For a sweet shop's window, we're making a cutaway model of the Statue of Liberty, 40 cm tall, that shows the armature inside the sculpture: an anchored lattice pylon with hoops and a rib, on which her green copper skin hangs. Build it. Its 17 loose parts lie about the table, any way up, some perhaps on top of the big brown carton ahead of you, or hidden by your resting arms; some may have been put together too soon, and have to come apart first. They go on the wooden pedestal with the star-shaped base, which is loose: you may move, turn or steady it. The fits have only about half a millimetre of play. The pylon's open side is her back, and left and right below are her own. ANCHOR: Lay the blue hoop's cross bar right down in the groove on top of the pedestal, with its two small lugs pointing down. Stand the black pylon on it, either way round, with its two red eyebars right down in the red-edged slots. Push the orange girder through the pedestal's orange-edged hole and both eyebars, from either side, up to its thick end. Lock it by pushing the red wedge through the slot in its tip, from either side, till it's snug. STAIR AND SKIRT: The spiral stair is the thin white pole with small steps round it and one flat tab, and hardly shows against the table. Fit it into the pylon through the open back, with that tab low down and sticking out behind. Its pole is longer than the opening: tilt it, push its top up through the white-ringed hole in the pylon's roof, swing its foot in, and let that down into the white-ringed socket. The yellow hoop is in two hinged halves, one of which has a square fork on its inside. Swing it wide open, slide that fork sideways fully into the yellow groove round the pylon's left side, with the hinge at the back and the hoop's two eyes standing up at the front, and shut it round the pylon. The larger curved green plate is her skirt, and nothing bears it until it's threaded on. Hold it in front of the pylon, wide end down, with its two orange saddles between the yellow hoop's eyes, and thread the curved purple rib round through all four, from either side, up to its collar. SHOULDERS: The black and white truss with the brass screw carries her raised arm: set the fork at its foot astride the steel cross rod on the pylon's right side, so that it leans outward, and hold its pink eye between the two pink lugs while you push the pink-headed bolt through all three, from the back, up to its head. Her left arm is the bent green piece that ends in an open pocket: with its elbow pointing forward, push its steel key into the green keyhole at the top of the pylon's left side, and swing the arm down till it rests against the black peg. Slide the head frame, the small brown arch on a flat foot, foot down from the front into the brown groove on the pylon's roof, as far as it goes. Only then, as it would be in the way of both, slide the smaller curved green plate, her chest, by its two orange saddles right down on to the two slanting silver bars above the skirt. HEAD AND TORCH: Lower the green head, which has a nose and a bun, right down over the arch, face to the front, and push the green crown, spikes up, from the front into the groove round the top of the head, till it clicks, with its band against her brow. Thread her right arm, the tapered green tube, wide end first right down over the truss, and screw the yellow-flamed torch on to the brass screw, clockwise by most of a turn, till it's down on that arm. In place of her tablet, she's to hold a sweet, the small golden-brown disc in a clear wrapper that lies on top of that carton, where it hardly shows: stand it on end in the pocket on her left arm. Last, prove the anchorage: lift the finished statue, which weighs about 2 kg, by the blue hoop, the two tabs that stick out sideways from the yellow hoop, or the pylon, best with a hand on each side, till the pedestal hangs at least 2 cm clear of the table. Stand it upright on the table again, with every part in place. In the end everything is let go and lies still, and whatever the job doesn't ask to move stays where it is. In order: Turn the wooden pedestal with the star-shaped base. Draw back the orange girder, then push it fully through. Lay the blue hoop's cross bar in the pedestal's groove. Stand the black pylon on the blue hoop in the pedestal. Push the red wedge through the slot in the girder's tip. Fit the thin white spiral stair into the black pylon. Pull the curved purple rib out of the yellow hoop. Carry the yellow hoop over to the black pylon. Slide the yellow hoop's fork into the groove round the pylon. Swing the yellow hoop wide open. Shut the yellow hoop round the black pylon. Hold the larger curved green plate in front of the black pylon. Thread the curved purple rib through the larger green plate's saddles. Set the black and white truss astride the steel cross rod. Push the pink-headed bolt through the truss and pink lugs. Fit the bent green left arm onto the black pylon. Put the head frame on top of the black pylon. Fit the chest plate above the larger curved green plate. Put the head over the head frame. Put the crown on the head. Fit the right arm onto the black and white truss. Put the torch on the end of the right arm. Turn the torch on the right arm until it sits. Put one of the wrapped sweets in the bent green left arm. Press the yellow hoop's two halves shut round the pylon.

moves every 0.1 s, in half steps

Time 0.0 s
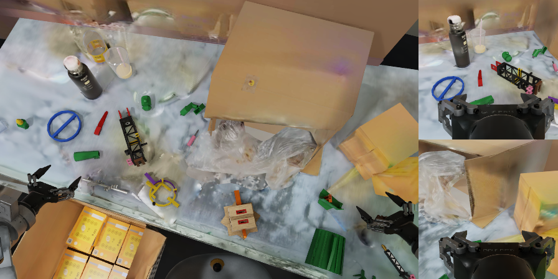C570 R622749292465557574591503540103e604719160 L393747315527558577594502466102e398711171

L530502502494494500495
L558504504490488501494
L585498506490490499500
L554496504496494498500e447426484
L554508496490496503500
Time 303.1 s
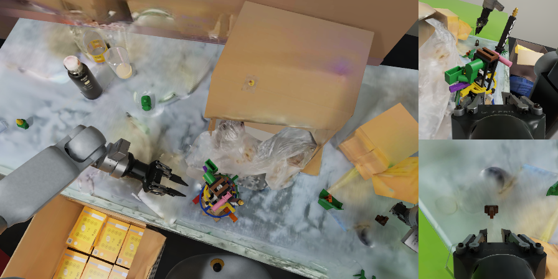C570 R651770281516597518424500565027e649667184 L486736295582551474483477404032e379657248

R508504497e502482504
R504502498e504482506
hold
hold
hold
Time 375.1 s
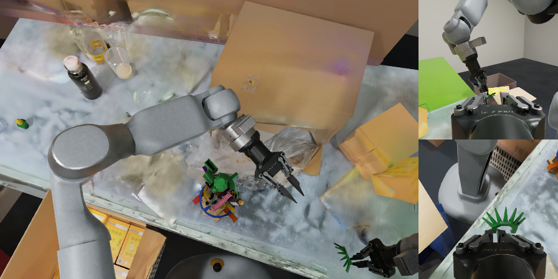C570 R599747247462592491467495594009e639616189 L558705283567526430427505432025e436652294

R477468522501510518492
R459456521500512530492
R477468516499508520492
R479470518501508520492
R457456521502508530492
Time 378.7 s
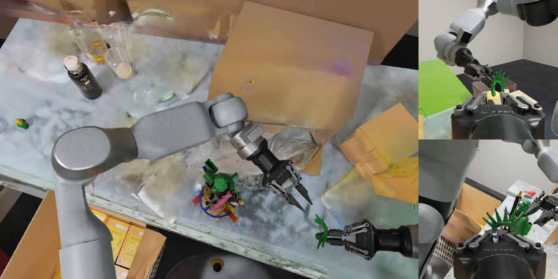C570 R568714261406534508496466594009e646644178 L563705277567525430427505432025e436655294

L522502474
L520502476
L515502483
L511502487
L511504489e502514500
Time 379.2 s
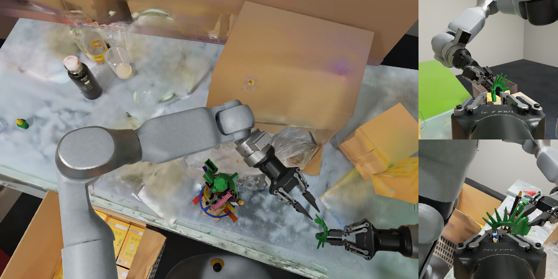C570 R568714261406534508496466594009e645644178 L567705272566525430426506433025e438655294

L511504487e502518502
L511502489
L511502489
L509502491
L506502494498500500476
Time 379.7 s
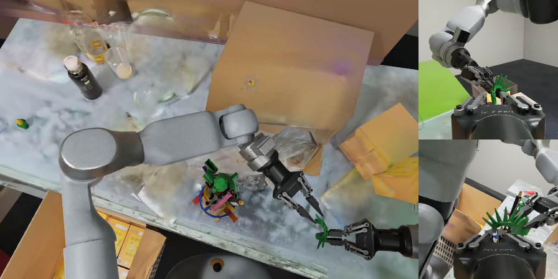C570 R568714261406534508496466594009e645644178 L569706270566525430426505433020e439657294

L504502498498500500476
L504500498500500500486
hold
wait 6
R500500500500500500514
R500500500500500500510
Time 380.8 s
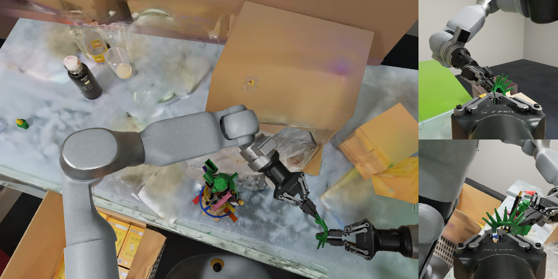C570 R568714261406534508496466594014e645644178 L569706270566525429426505433003e439657295

R500500502500500500507
L498500504
L498500504
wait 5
R526490504
R555480506498502498500 L500500502
R553486508498504496500
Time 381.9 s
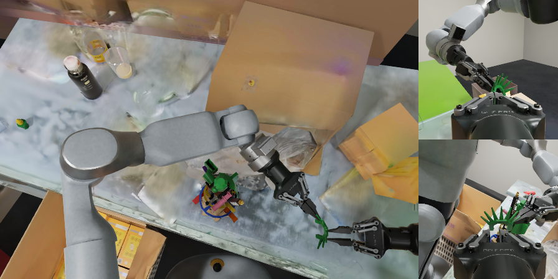C570 R574712262406534508496467594017e645644178 L569706270567525430426505432003e438657294

R510502531493510492500e502518494 L485502511494494506499
R475516550489514491500e509528509 L471504522489488515499e467502492
R462512551491512493500 L468508524487488517499
R461514547489510493500 L471502518487488515499
R457516549489510491500 L469504518487486517499
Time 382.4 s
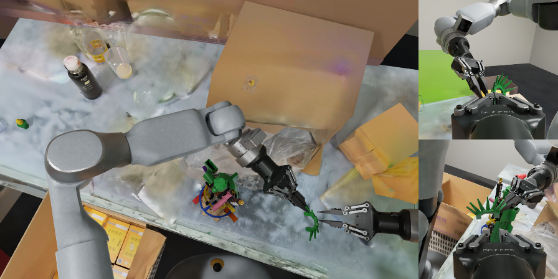C570 R569715275411543516506476597017e648648182 L563707276570527434434489425003e432657293

R459516545491510493500 L471506522489488517499
R457514543491510493500 L471506522489488517499
R457518547489510491500 L468506522487486517499
R457516543489508493500 L470506524487486517499
R457516545489510493500 L471508520487488517499
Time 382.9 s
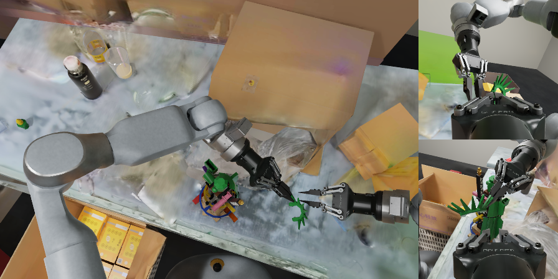C570 R560720289417551522516484598017e651652193 L555708282574530440447471420003e424653290

R455518549489512493500 L470506522487486517499
R457514545491510493500 L470506522489486517499
R457514545491510493500 L470506522489488517499
R456514551489510493500 L470506522487488517499
R457512545489508493500 L470508522487486517499
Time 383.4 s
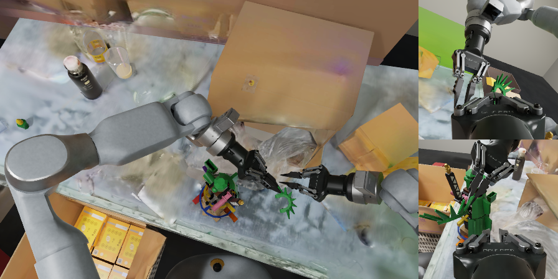C570 R549724302424560525526493596017e654659209 L547709289576535445463455419003e418649287

R459512549491510493500 L470508524489486517499
R458516553491512493500 L468506524487486517499
R459514549491510493500 L470506524487488517499
R478506526496506496500 L464508529487484521499
R493500509 L456508535484480523499
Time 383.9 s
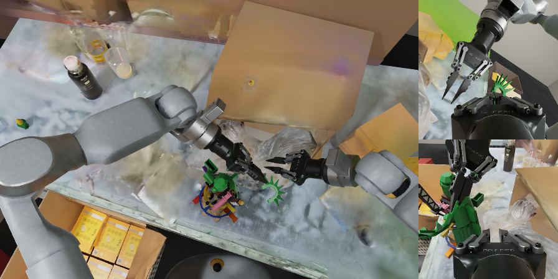C570 R542727312429565528534497594017e653664225 L538710296577542451483440422003e414645284

L453508537482480525499e497450488
L455512537482480525499e509440491
L453512539484480527499
L451514540482480527499
L453510537484480525499e518450493
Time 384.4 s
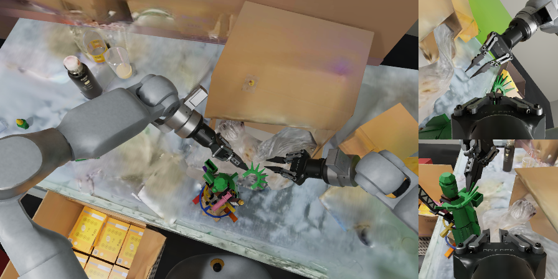C570 R542727312429565528534497594017e653664225 L527712305575551457511426433003e414635281

L458508535487482521499e526444494
L468510524491490517499
L471508508493494511499
L474506498495494508499e516464493
L478502496494494506499e523454490
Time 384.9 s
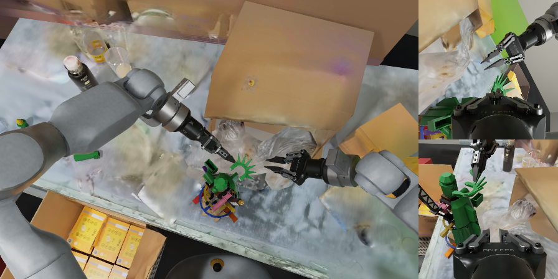C570 R542727312429565528534497594017e653664225 L519713309573556460526424441003e417625279

L479506493496498506499
L483506493498498504499
L488504495498498504499e524470496
L488504495e536462497
L486506495498500506498
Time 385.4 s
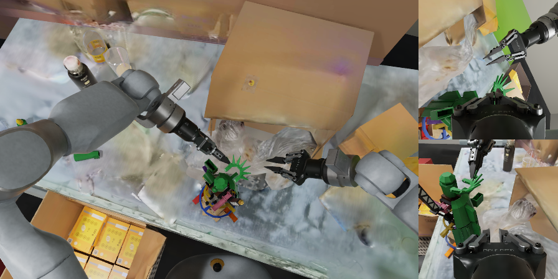C570 R542727312429565528534497594017e653664225 L515713309572557461529424442003e423617278

L486506495496498504498
L492502495e530476500
L496502496e532478500
L496506496
L498504498
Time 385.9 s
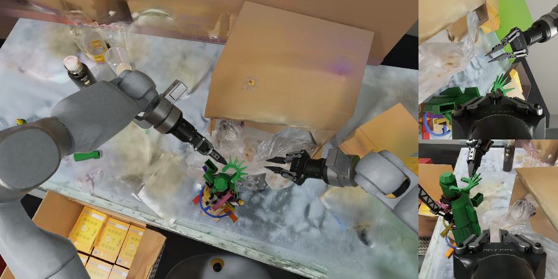C570 R542727312429565528534497594017e653664225 L514714308572557460530423443003e426614278

hold
hold
L498502494
L495502492498500502498
L496502494e522484498
L498502496e522486500
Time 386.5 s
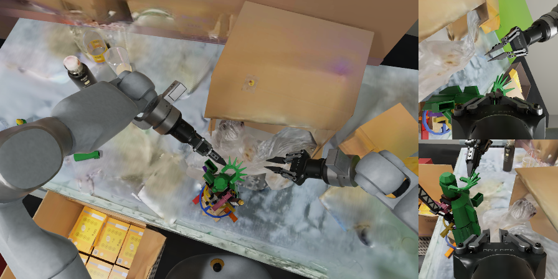C570 R542727312429565528534497594017e653664225 L513714308571558460531423444003e428613277

L498502496
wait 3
L498502496
L498502496
L496500496
L496500496e520486499
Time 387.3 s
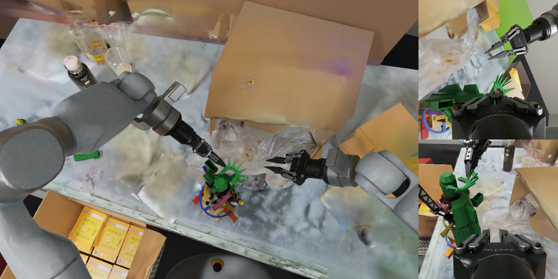C570 R542727312429565528534497594017e653664225 L513714307571558460531423444003e429612277

L496502496e522484498
L496502496
L496502496
L496500496
L496500496
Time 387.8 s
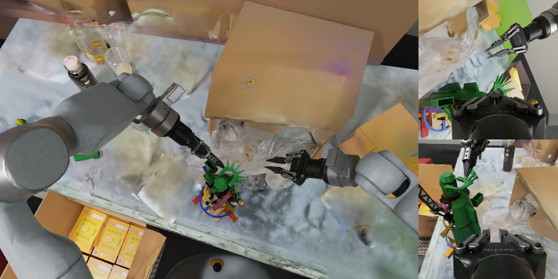C570 R542727312429565528534497594017e653664225 L512714306571558460531423444003e431610277

L496500496
L496502496
L496502496e508494497
L496502496e510492497
L496500496
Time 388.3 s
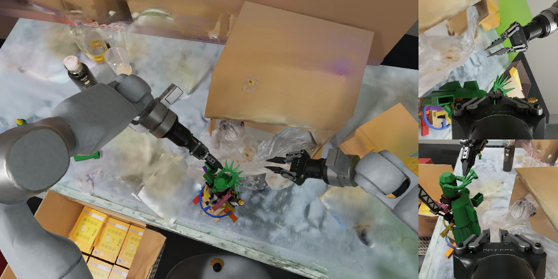C570 R542727312429565528534497594017e653664225 L511714305571558460531423444003e432609276

L494500494
L493500492
L491502493
L491502493
L491502493
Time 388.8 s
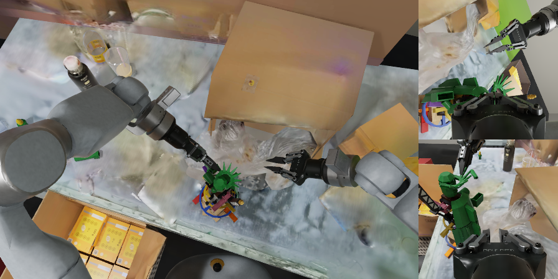C570 R542727312429565528534497594017e653664225 L509714304571558460531423444003e431608275

L491500493
L491500493
L491502491
L493502492
L494502494
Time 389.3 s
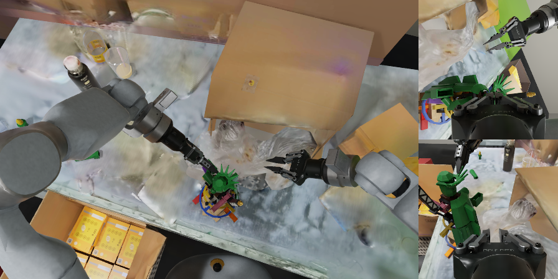C570 R542727312429565528534497594017e653664225 L508714302571558460531423444003e429607274

L496502494
L496502494
L496502496
L494502494
L494502494
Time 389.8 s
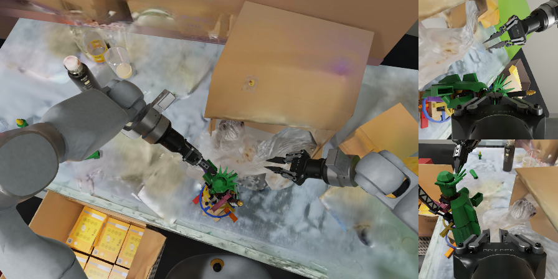C570 R542727312429565528534497594017e653664225 L507714302571558460531423444003e429607274

L496500494e506494498
L496500494e508494497
L496500494
L496500496
L498500496
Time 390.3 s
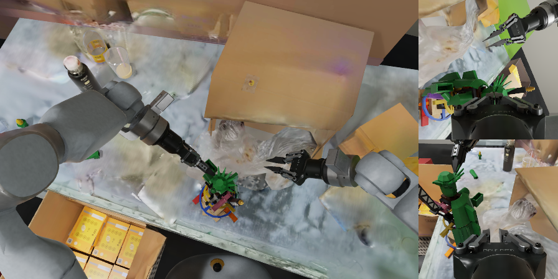C570 R542727312429565528534497594017e653664225 L506714301571558460531423444003e429606273

L498500496
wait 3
L500502498500500500514
L500502498500500500510
L500502500500500500507
hold
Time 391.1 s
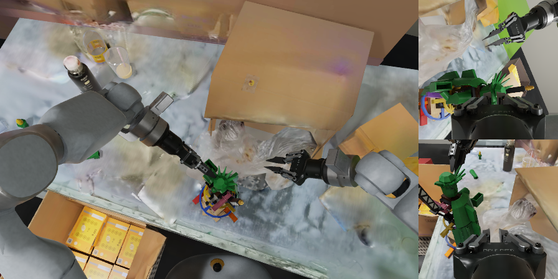C570 R542727312429565528534497594017e653664225 L506714300571558460531423444012e429606273

hold
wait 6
L477486512
L452472524502500500500
L444466534504498502500
L444488530512498503500
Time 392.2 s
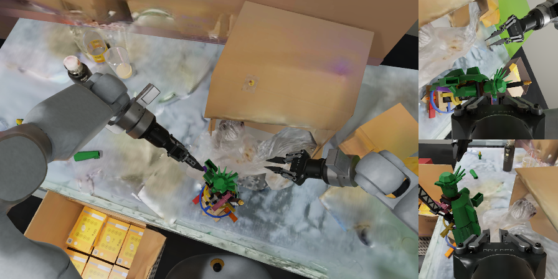C570 R542727312429565528534497594017e653664225 L497710305571559461531425442012e426605271

L440512526518498505500
L433522521519498507500
L463512511510498505500
L465514511510498503535
L451522514516500505535
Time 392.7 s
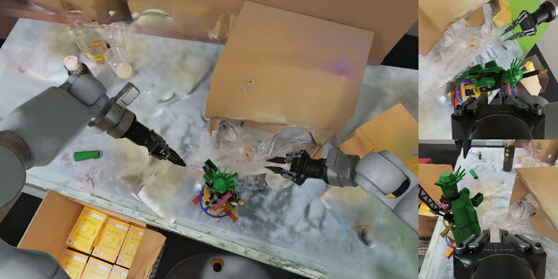C570 R542727312429565528534497594017e653664225 L483715309568567471535435432030e420604266

L435528519521498507525
L465514509512498503508
L464516507510498503500
L451524514517500507500
L435528519519498509500e452510469
